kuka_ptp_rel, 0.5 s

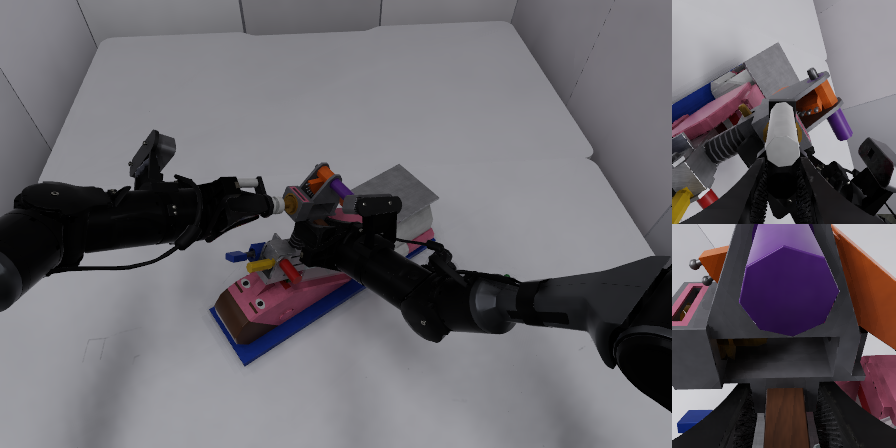R joints 35 116 -60 0 -39 27, 425 36 178, 75 62 -22, 47 -74 -48, 30. L joints -9 90 -64 -73 45 36, 394 108 260, 47 -74 -49, -20 -62 76, 15. Camera 7 37 688, 63 -5 -77, -8 -100 0

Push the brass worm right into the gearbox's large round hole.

R: PTP_REL {A1 -0.01, A2 0.00, A3 0.00, A4 0.00, A5 0.00, A6 0.06}
R: GRIP(0.0)
L: PTP_REL {A1 -1.27, A2 1.31, A3 -0.07, A4 -2.10, A5 -1.49, A6 1.58}
L: GRIP(0.0)
